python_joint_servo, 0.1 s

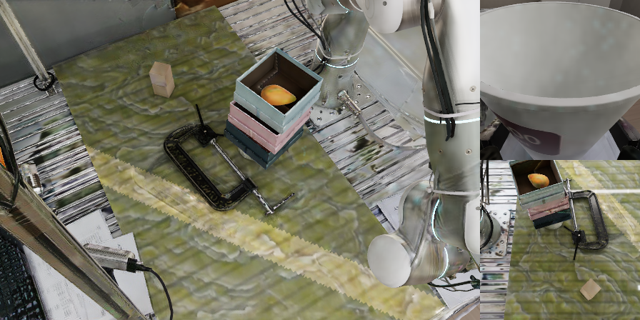R joints 66 -52 10 86 64 22 -134, -81 631 62, -88 21 -42, 23 97 0, 91. Camera 650 595 1007, -25 -43 -87, -87 48 1
arm.servo_j([1.152, -0.906, 0.182, 1.509, 1.111, 0.376, -2.336])
arm.gripper.move(0.091)

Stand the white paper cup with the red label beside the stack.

arm.servo_j([1.159, -0.896, 0.182, 1.518, 1.111, 0.386, -2.329])
arm.gripper.move(0.082)
